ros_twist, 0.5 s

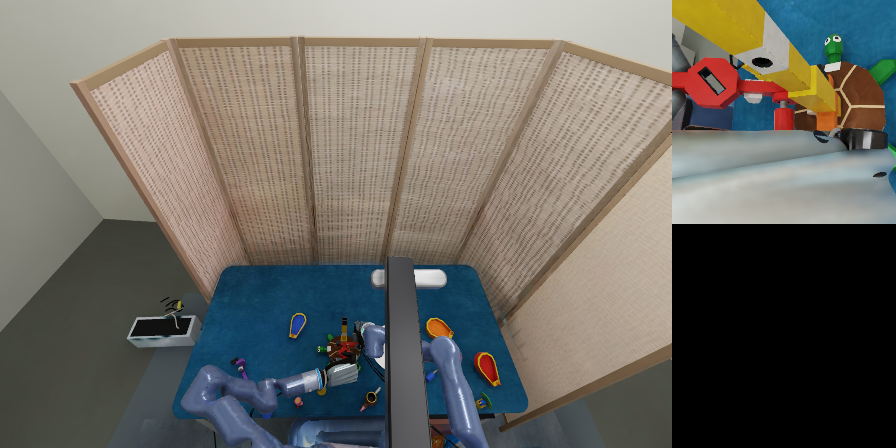R 412 20 138, -47 48 -74, 86 8 -50, 15, tips -32 88 127, -30 126 130, -28 83 92, -42 84 79, -72 97 93. L 329 62 189, 72 -2 -70, -3 -100 -1, 13, tips 15 86 121, 13 123 123, 15 85 84, 29 85 71, 58 99 87. Camera -56 73 1302, 70 4 -72, 5 -100 0

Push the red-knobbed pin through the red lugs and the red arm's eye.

right_twist: {linear: {x: 0.001, y: -0.004, z: -0.001}, angular: {x: 0.01, y: 0.00, z: 0.03}}
right_gripper: {position: 0.000}
right_thumb: {thumb_x: 0.000, thumb_y: 0.000, thumb_z: 0.000}
right_index: {index_x: 0.000, index_y: 0.000, index_z: 0.000}
right_middle: {middle_x: 0.000, middle_y: 0.000, middle_z: 0.000}
right_ring: {ring_x: 0.000, ring_y: 0.000, ring_z: 0.000}
right_little: {little_x: 0.000, little_y: 0.000, little_z: 0.000}
left_twist: {linear: {x: -0.002, y: -0.002, z: 0.000}, angular: {x: 0.00, y: 0.00, z: 0.00}}
left_gripper: {position: 0.000}
left_thumb: {thumb_x: 0.000, thumb_y: 0.000, thumb_z: 0.000}
left_index: {index_x: 0.000, index_y: 0.000, index_z: 0.000}
left_middle: {middle_x: 0.000, middle_y: 0.000, middle_z: 0.000}
left_ring: {ring_x: 0.000, ring_y: 0.000, ring_z: 0.000}
left_little: {little_x: 0.000, little_y: 0.000, little_z: 0.000}
